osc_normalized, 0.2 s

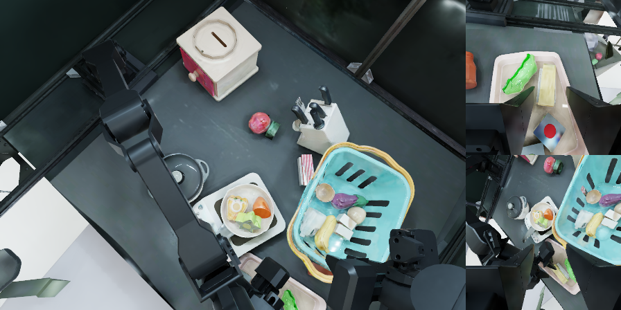R -25 -165 261, -5 57 -82, 52 -68 -51, 42. L -187 -174 69, -8 -73 -68, -99 1 11, 41. Camera -103 -4 735, 19 15 -97, 66 -75 1

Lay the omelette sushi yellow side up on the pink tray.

[0.000, 0.000, 0.000, 0.000, 0.000, 0.000, -0.01, 0.008, 0.089, 0.148, 0.000, -0.016, 0.001, 0.02]
